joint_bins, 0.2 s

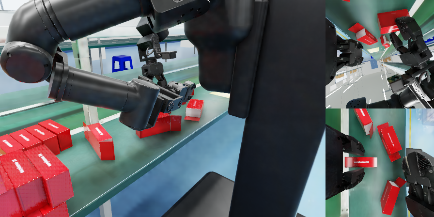R joints 66 -158 -43 -105 -8 -22 50, 306 -74 56, -25 -1 -97, 0 100 -1, 51. L joints 116 128 42 -138 105 -31 -10, 147 -88 129, 16 -98 -15, -21 -18 96, 0. Camera -286 584 375, 60 -70 -38, -76 -65 1

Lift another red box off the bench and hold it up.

119 131 125 126 122 123 133 168 128 128 128 128 128 128 128 0
